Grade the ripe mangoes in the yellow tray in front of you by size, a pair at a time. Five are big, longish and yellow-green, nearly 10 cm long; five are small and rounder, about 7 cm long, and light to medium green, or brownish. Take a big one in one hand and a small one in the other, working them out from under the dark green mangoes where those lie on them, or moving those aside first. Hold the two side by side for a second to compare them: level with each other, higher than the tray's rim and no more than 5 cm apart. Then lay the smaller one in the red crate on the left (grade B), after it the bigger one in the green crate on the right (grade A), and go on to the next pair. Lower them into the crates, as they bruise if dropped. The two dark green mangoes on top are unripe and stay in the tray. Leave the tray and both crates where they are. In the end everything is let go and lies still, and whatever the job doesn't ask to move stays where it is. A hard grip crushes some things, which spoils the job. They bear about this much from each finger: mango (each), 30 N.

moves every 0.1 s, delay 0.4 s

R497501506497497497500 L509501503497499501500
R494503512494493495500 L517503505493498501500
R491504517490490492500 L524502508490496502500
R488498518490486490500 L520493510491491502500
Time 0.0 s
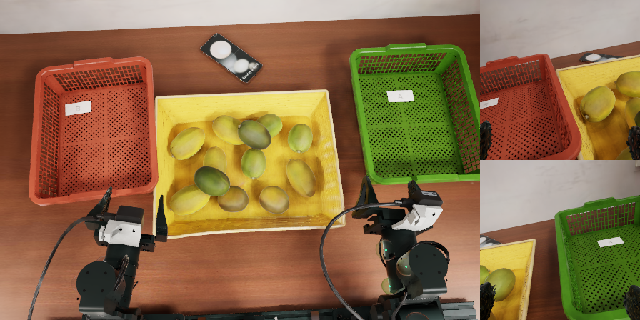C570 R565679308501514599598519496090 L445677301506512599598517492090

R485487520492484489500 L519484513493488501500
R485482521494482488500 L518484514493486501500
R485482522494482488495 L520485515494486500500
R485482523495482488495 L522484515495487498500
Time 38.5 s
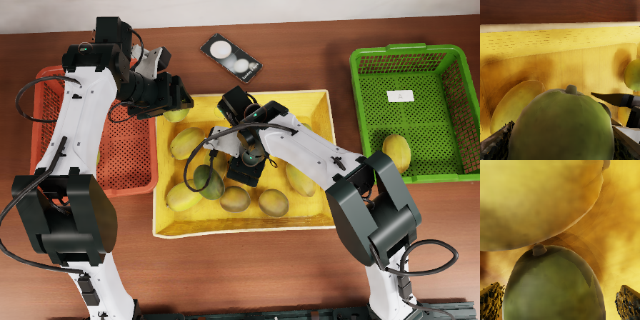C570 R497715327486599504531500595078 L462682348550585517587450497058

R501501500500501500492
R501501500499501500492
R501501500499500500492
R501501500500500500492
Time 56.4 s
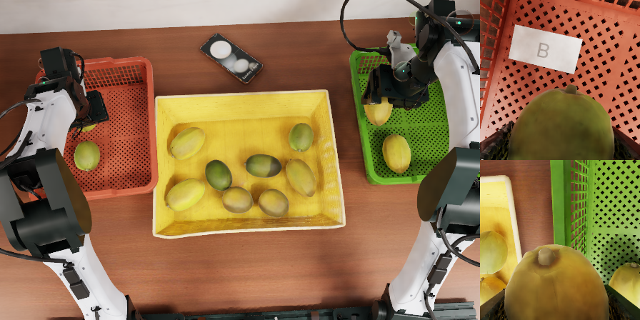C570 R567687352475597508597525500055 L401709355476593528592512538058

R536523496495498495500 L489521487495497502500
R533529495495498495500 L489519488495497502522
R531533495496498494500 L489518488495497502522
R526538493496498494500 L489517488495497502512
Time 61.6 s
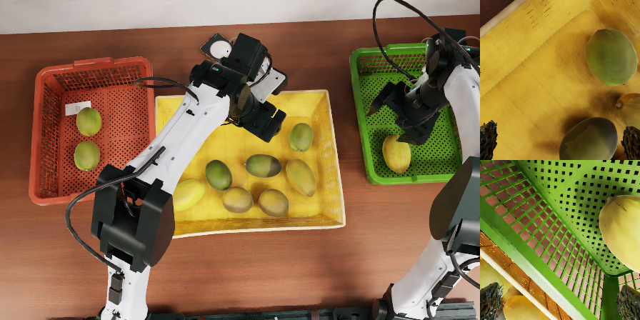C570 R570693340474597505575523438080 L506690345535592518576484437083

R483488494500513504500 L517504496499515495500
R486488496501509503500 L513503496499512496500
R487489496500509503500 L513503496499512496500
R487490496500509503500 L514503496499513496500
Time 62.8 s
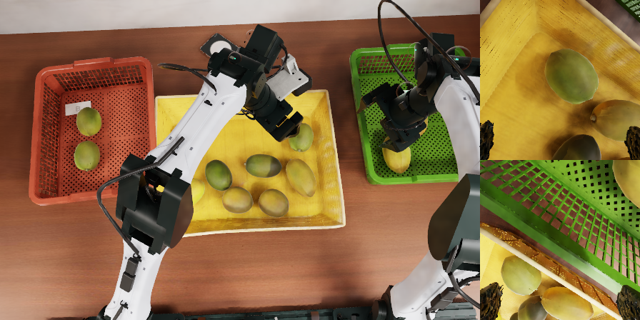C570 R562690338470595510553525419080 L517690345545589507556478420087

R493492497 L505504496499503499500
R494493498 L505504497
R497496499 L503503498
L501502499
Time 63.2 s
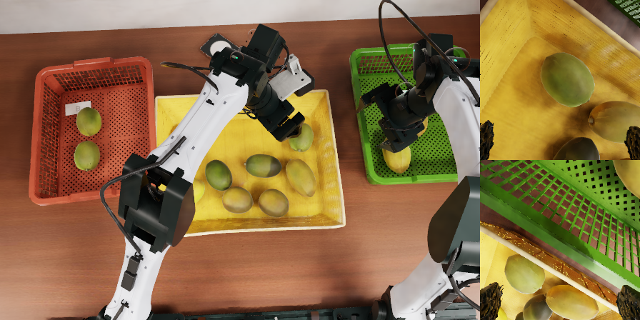C570 R561690338469595510550525417080 L518690345546588506553477418087

hold
hold
hold
hold
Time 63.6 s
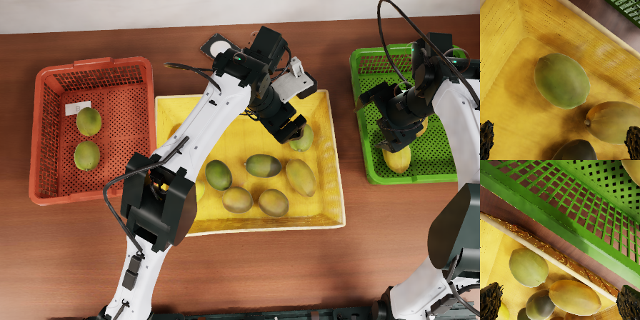C570 R560688337469594512551527418080 L520691344547588504551476417087

L503507500499500501500
L506514500497500502500
L510524499495499504500
L512530497494499505500
L512531496494498505500
L511529498496497504500
L509526500498496503500
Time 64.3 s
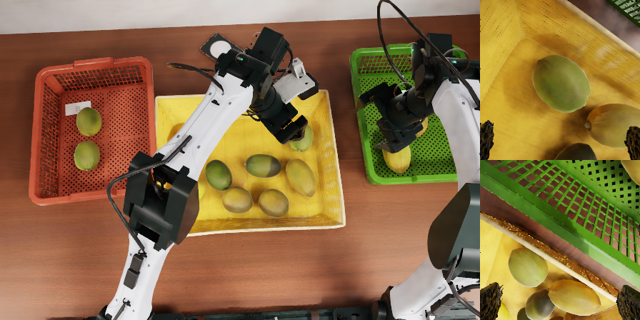C570 R560688337469594511551527418080 L521693344547588502550476417087

L509524503500496502500
L506523501499496503500
L503526498497496504500
L500526497497496504500
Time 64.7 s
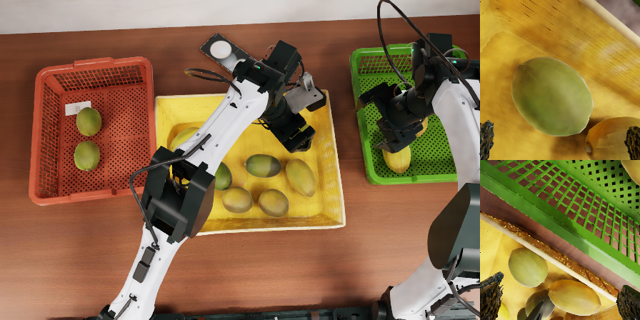C570 R560688337469594511551527418080 L526703342544590496550472418087

L499522498497496504500
L498518498498497504500
L499516500498497504500
L500514502498497503500
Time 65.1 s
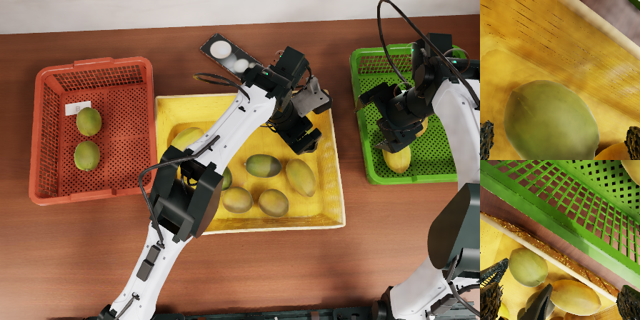C570 R560688337469594511551527418080 L530708343545589498550473418087

L501512504499497503500
L501506504500497503495
L499505503500497503495
L498504501499497503492
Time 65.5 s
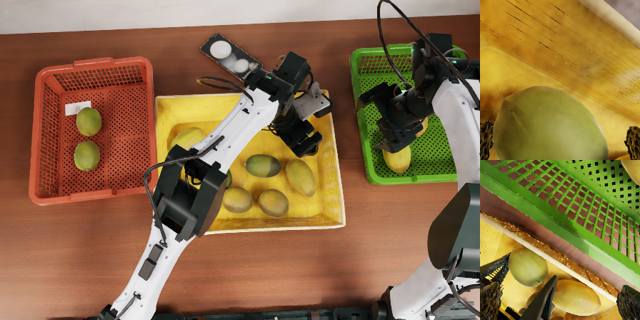C570 R560688337469594511551527418080 L531712342544590496550472418087

L497504501499497502492
L497504502499497502492
L497504502499497502492
L498503502500497502492
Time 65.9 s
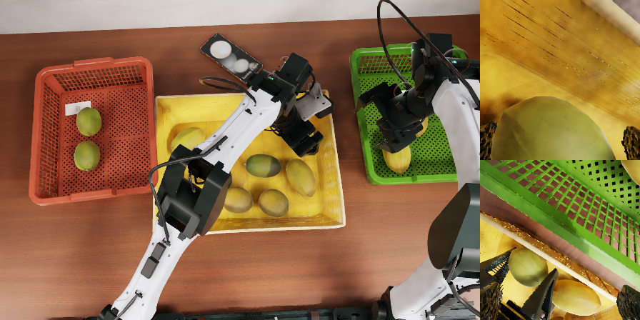C570 R560688337469594511551527418080 L531713343544590497550472418082

L498502501500498502492
L498502500500499501492
L499501500500500501492
L499501500500500501495
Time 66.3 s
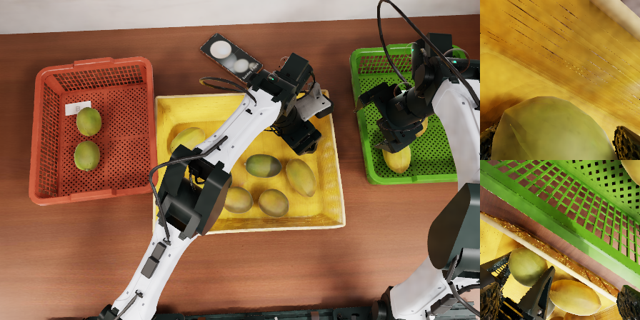C570 R560688337469594511551527418080 L531714343543590497552472419070

L499501500500500501495
R491500497 L502492504500500500506
R483500495 L505484508
R475499492500500499500 L502469509502500498500
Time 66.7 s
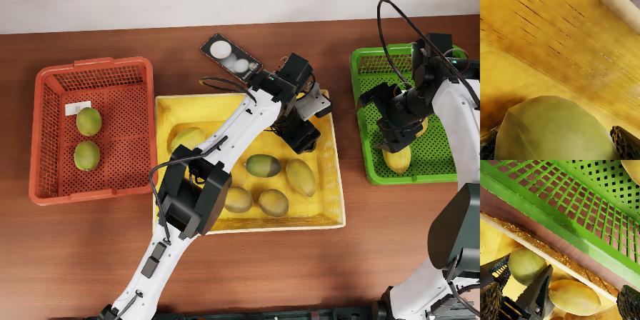C570 R560688337469594511551527418080 L531714344543590497553473420065

R474497492 L498456509505499495500
R480497493 L496453507505499494500
R481498493500502497500 L486448505504497494500
R480499493499502497500 L477437506505495493500
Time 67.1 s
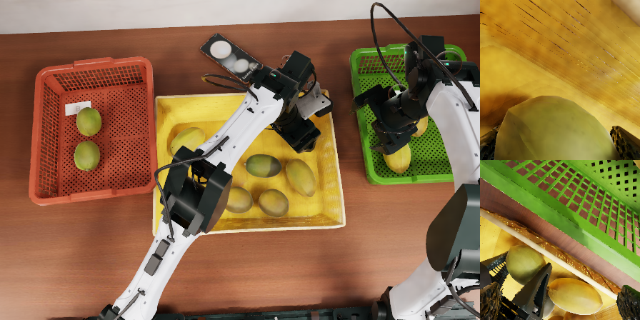C570 R556689336468594511551526418080 L530713344539592495554472421065

R482499494499502497500 L475434507505494492500
R480499494500503497500 L471439508503492493500
R477499493501503497500 L469450503499491494500
R472499490500502497500 L465461498497490494500
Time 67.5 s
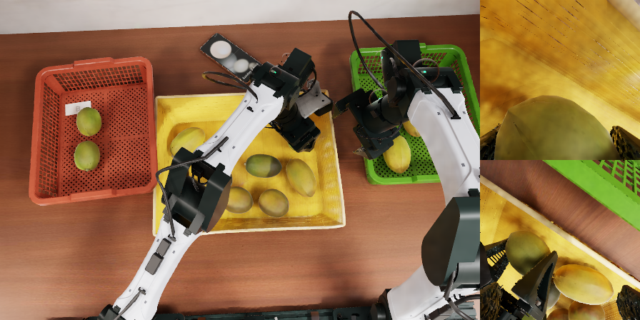C570 R547689334468594510552527419080 L529711343538592493555472421065

R471499490500503497500 L463464498498490493500
R472499491500503497500 L464462501500489492500
R472499491500504497500 L466461504502489492500
R472499491500504497500 L467463504502490492500
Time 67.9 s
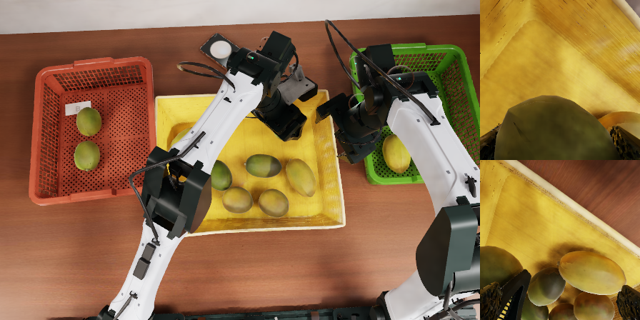C570 R538689331470595510553525419080 L519700344539592496561471426065

R472500491500504497500 L467467503502490492500
R472500492500504496500 L466470503502490491500
R472500492500504496500 L466470502502490492500
R472500494501504496500 L466470502502490492500
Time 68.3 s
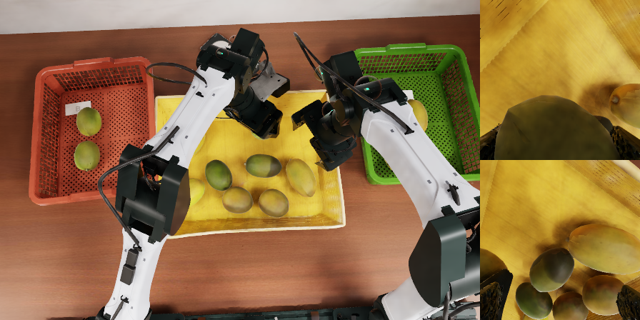C570 R527690328471595509554524419080 L506698344540592497569468436065

R471500497501504497500 L467469502502490492500
R470500499501504497500 L467470502502490492500
R468501501501504497500 L466471502502490492500
R467502501501504497500 L466471501502490492500
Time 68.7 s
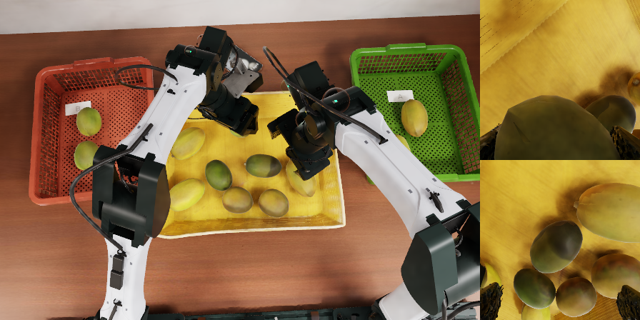C570 R516690323473596508555522419080 L494696345541591499576465445065

R467502500501504497500 L467471501502490492500
R467501500502504497500 L467472500502490493500
R467501500502504497500 L467472499502491493500
R467502500501504496500 L467473498502491493500
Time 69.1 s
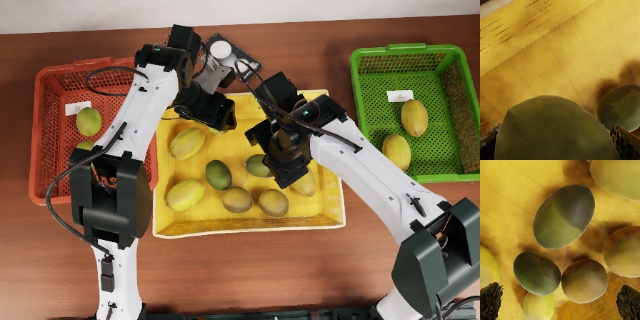C570 R506690319474596508555521419080 L482695346543590501581462455065

R468503499501504496500 L466473499502490493500
R468504499501503496500 L469473498503490493500
R468503498501503496500 L473473498503491493500
R467503498501503496500 L481473497502491493500
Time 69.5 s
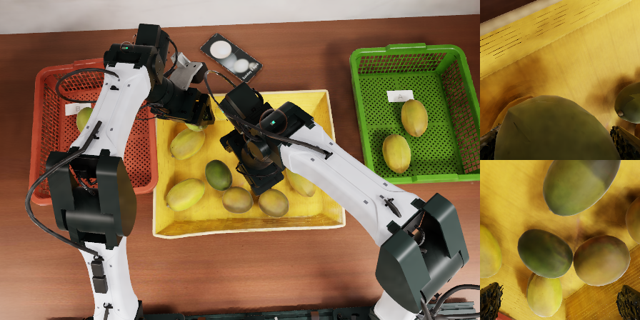C570 R494690316476597508555521419080 L470694348545589504585459466065

R468503498501503497500 L488474498502490494500
R478504501501503497500 L495474498504493494500
R481504502501503497500 L495474497503492494500
R482503503501503497500 L494474498503492494500
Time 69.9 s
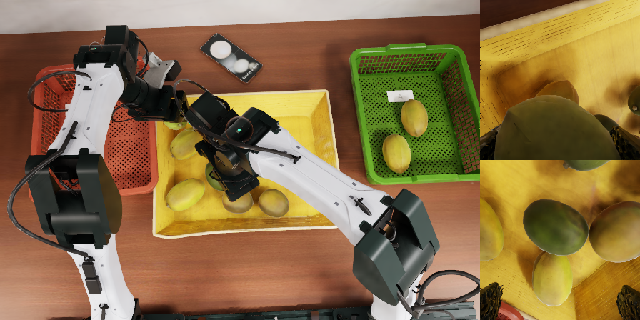C570 R483690313478597508555519419080 L459694348546589507587457476065

R484503503502503497500 L494475499504493494500
R487504502501502497500 L493475499504492495500
R490505503501502496500 L492475499504490495500
R490505504501502496500 L491474500504490494500
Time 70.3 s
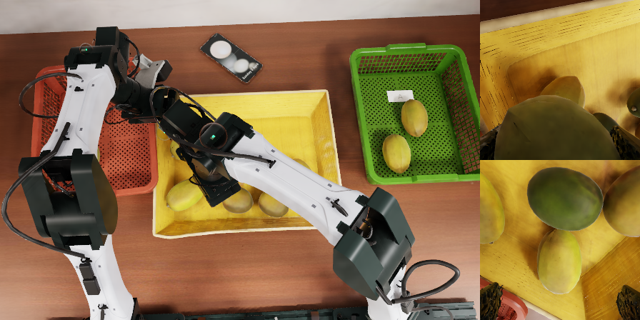C570 R475690311479597508554519418080 L456693348546588507588455484065

R489505503501501496500 L489474500504490494500
R492505504502501497500 L493475500505493495500
R492504504502501497500 L497476499505496495500
R492504504502501497500 L500476499506498496500
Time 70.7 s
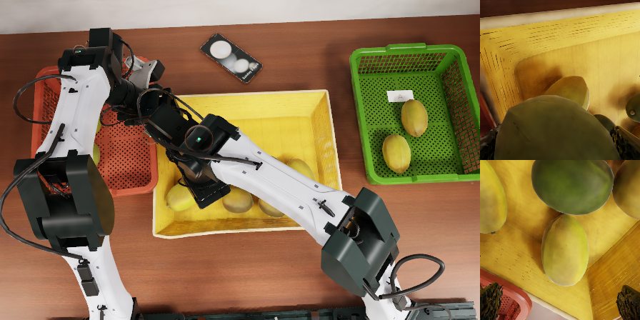C570 R471690310480598508554518418080 L454693348546588509589454492065

R492505504501501497500 L501475499506499496500
R493506503501501497500 L501476499506499496500
R492506503501501497500 L501475499506499496500
R493505503501501497500 L500478499506499497500
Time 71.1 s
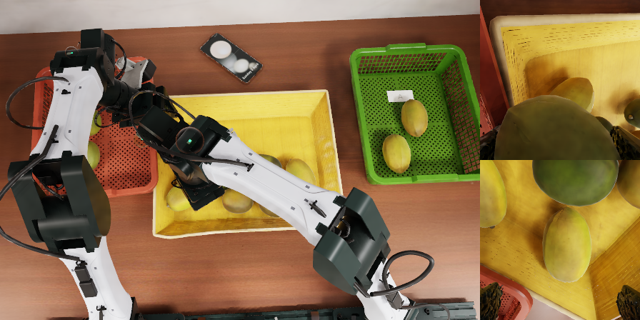C570 R468690309481598508554517417080 L451693348547588510588453499065

R495505504501501497500 L500485500504500498500
R497505505502501497500 L500494500
R498505505502501497500
R499506504501500497500 L500502500
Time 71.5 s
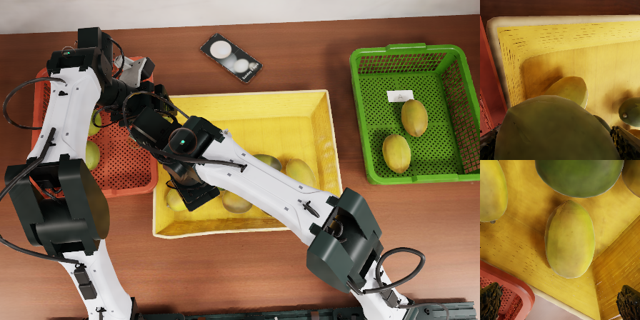C570 R466690309482598508554517417080 L452689348548587513588452498065

R499506504 L500502500
R499505504 L499502500
R500503503 L499502500
L499502500
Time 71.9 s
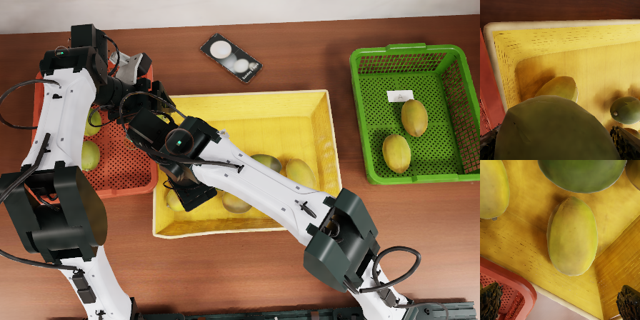C570 R465690309482598508553517417080 L452686348549585516587450497065

L500502500
L500502500
L500502500
L500502500
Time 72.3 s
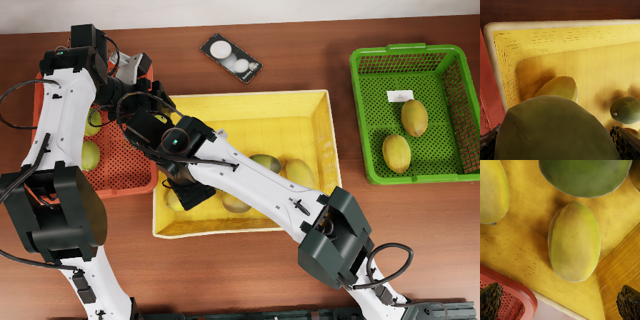C570 R465692310484598508554516417080 L452686348549585516587450497065

L500502501
R500509498501499498500 L500502501
R500518495501498496500 L500502501
R502530493502497494495 L499502501
R505542491501496491495 L500502501
R508546491500497491500
R507545494500498494500
R507538496499499496500
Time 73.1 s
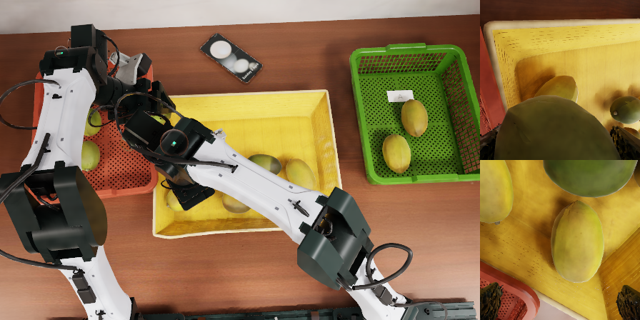C570 R464693310484598511554518418080 L452686348549585516587450497065

R507532497499499496500
R506526497499499497500
R506523497499499497500
R505520497499499497500
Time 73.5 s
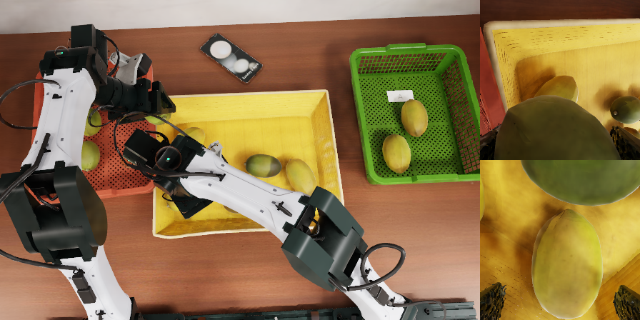C570 R464705308489599512557516419076 L452686348550585516587450497065

R504518498499499497500
R503517499499499497500
R502514500
R501510500499499499495
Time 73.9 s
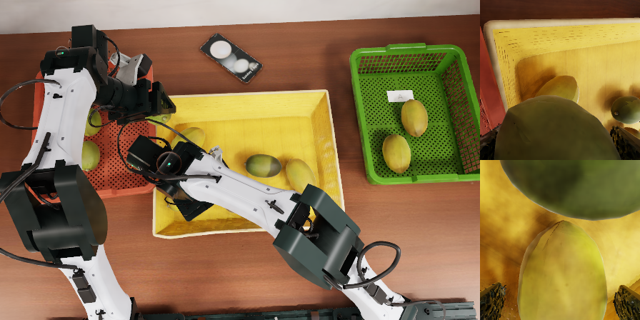C570 R464710308489599512557516419076 L452687348550586515587450497065

R500505501500499500495
R500502501500500500492
R500502501500500500492
R499502501500500500492
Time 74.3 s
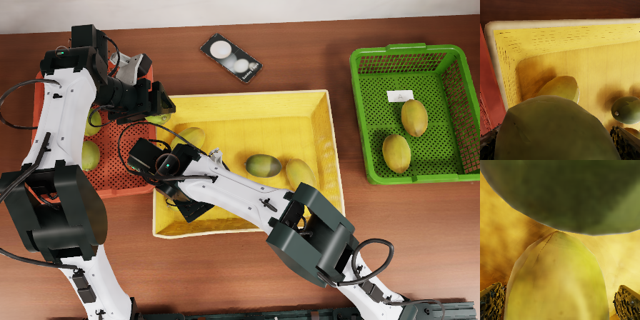C570 R464714308492599511558513419075 L452687348549586515587451497065

R500501501500500500492
R500501501500500500492
R501502500500500500492
R501502500500500500492
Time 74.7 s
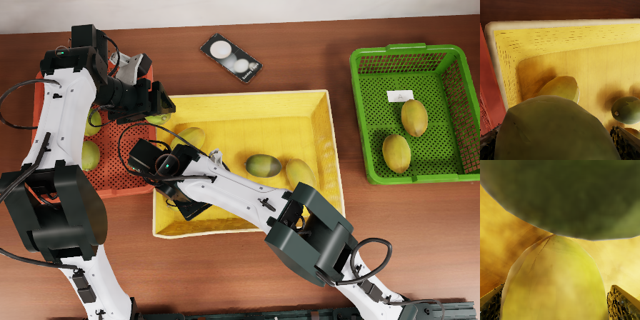C570 R464715308492599510558513419065 L452687348549586515587451497065

R501502500500500500495
R501502500500500500495
R498493503500500500506
R495484507
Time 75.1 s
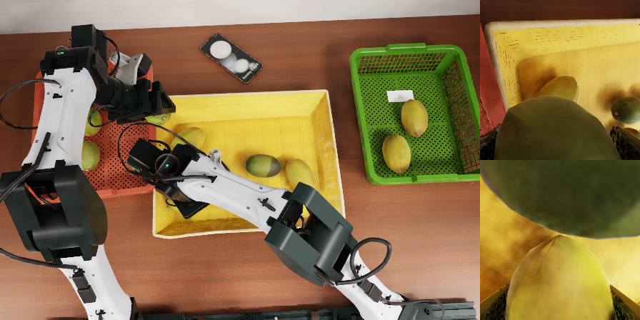C570 R464715308492599511558513419059 L452687348549586515587451497065

R501472514501498501500
R507461520502497503500
R510459521503497504500
R517456525505492507500
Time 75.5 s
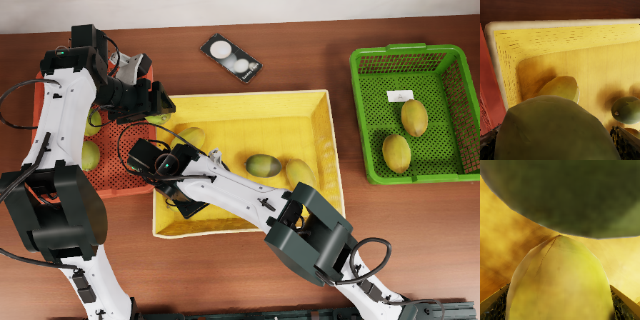C570 R464715308493599510558513419059 L452687348549586515587451497065

R520452525507486510500
R527449524508481510500
R528451523509479510500
R528458520509477509500 L507500494
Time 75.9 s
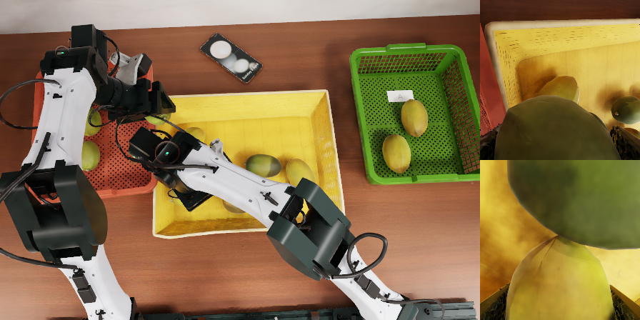C570 R467712312495599509561510421059 L452687348549586515587451497065

R527463516508475509500 L515500489
R526465517508475509500 L524500481
R525465518508474509500 L532496472
R521465517509475510500 L534488472
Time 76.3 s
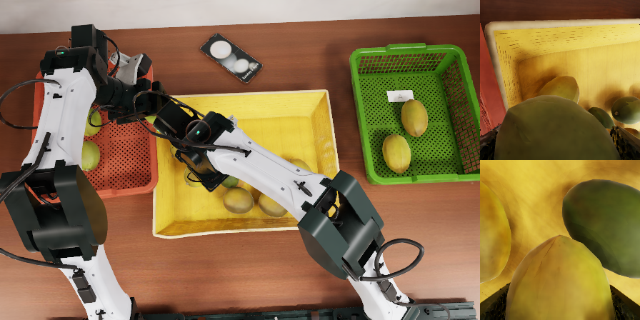C570 R475703321486598514571520432059 L452687348549586516587451497065

R517467514508476509500 L528486474501497499500
R511469508507480508500 L520489479500496499500
R506471504507479509500 L514493482499496500500
R504472502508478510500 L512495485499497500500
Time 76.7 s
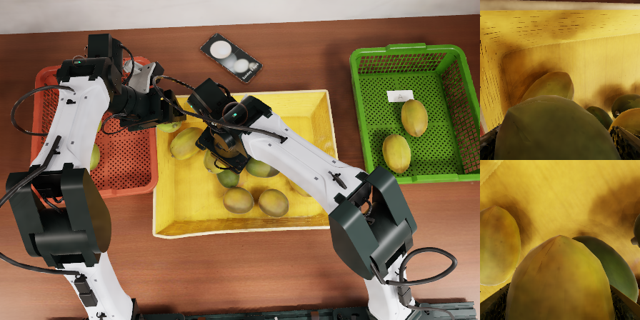C570 R484699328477596515582527450059 L458690344549586514587451495065

R504471502509477511500 L511494485
R505471502510476512500 L511493485
R504471502510477512500 L510492486
R503471500509477511500 L510493486
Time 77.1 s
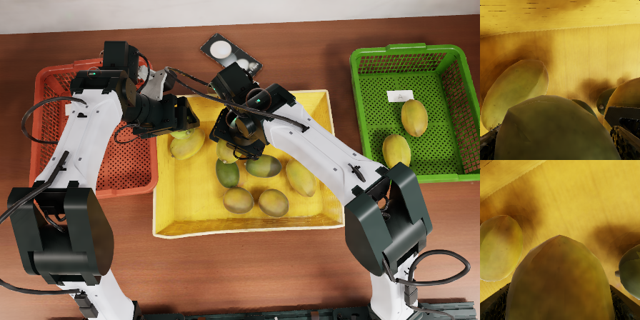C570 R489697333471595514589532468059 L465688340549586516587451495065

R501472499508481510500 L509494487
R501472499507483510500 L509494487
R501471500507484510500 L509494487
R501472500507487509500 L507493488
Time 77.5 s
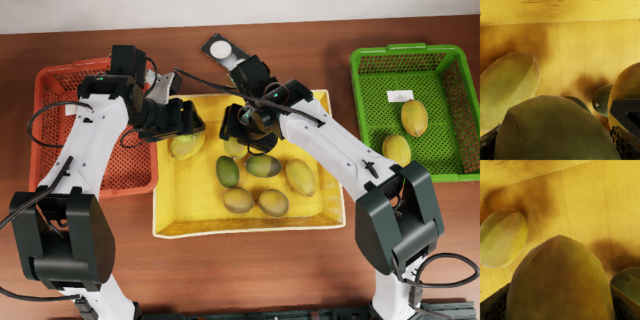C570 R491695335462591512591540488059 L468688338549586515587451496065

R500473499506491508500 L505493489
R498474497504494507500 L503493491
R497474497503496507500 L503494491
R498475497503498506500 L503494491
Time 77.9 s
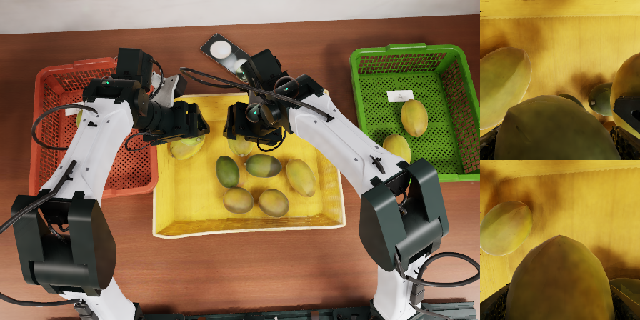C570 R493695336456589509590544504059 L470688337549586515587451496065

R498475498503498506500 L503494491
R499477498503499505500 L502494494
R499483498502499504500 L501497496
R499492499 L500501498
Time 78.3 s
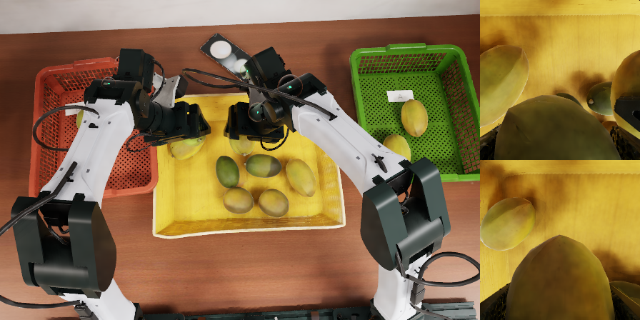C570 R493694337454588508589546509059 L470688336549586515587451497065

L500502499
R500502500
R500502501
R500502501
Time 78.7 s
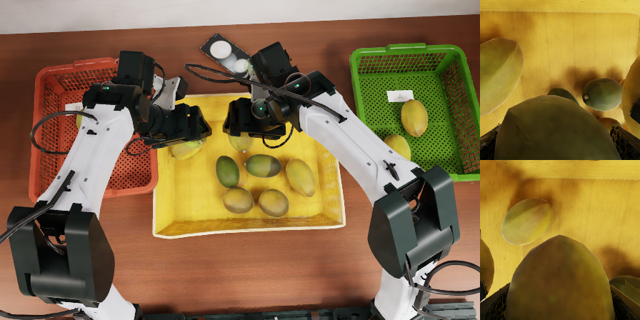C570 R492688336449586510586550512059 L471686334549585517587451497065

R500502501
R500502501
R500502501
R500502501
R500502501
R500502501
R500502501
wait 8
R510501501500501498500 L491499502500502501500
R519501501501501497500 L483497504501505501500
R532500501501502495500 L470494507504509503500
R541499498502501494500 L459491516507511503500
R546497494503501493500 L454491518508513503500
